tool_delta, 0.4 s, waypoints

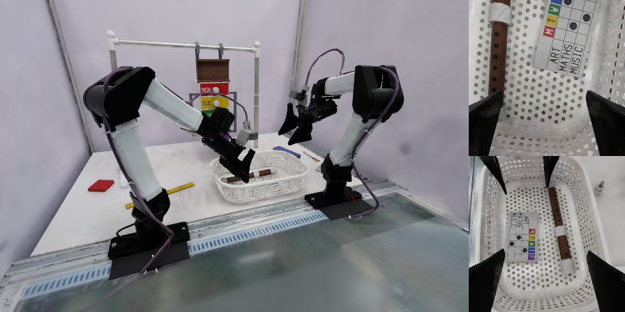R 192 258 773, -92 35 -18, -21 -6 98, 89. L 23 374 698, 65 68 33, 46 -1 -89, 89. Camera 456, 0 40 91, 100 0 0

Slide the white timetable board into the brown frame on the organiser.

R502501501500502501500 L524511520487504515500
